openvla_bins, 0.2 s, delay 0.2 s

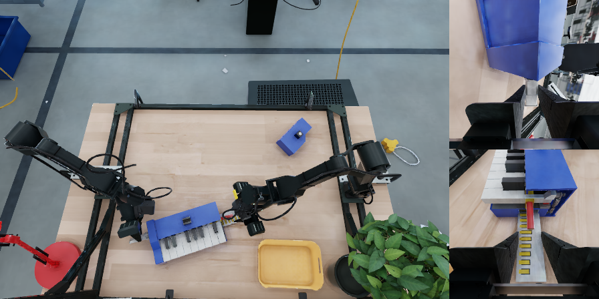R 39 235 972, -62 50 60, -29 -87 41, 38. L -293 299 928, 24 93 26, 18 22 -96, 20. Camera 1013, -2 -42 -91

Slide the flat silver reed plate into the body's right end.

134 126 129 128 127 128 67 128 128 128 128 128 128 22
